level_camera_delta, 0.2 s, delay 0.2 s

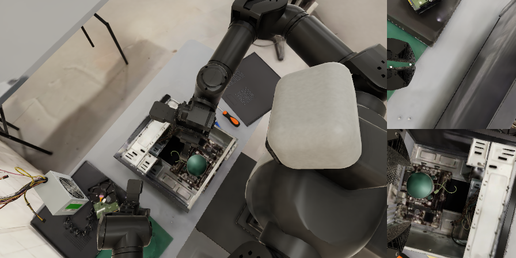R -12 731 220, -8 100 3, 35 0 94, 92. L -205 937 -7, 1 99 14, 100 0 -8, 5. Camera 985, 0 93 35, 100 0 0

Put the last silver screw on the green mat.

R500500500500500500501 L499508473499500500495
